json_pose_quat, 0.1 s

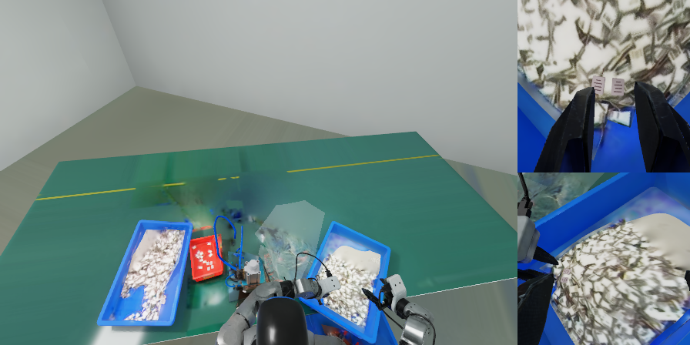R 205 -366 217, 72 37 -59, 39 -91 -9, 82. L 226 -233 59, 19 -59 -79, -96 -26 -4, 22. Camera -49 69 1094, 67 -1 -74, 1 -100 2
{"right": {"position": [0.205, -0.366, 0.217], "rotation": [0.129, -0.878, -0.161, -0.432], "gripper": 0.082}, "left": {"position": [0.226, -0.233, 0.059], "rotation": [0.182, 0.746, -0.580, 0.272], "gripper": 0.022}}

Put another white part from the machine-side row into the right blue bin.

{"right": {"position": [0.205, -0.365, 0.217], "rotation": [0.130, -0.878, -0.161, -0.433]}, "left": {"position": [0.216, -0.230, 0.079], "rotation": [0.185, 0.756, -0.558, 0.288]}}
